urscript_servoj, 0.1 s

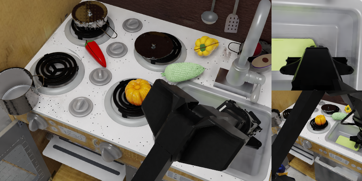R joints -21 47 4 16 23 -36, 401 -135 19, 32 -2 -95, 4 -100 4, 10. Camera -5 -86 672, 55 24 -80, 41 -91 0
servoj([-0.3579, 0.8195, 0.0684, 0.2739, 0.4055, -0.6362])
rq_move(210)

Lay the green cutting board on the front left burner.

servoj([-0.3562, 0.7433, 0.0951, 0.2266, 0.4486, -0.5944])
rq_move(255)
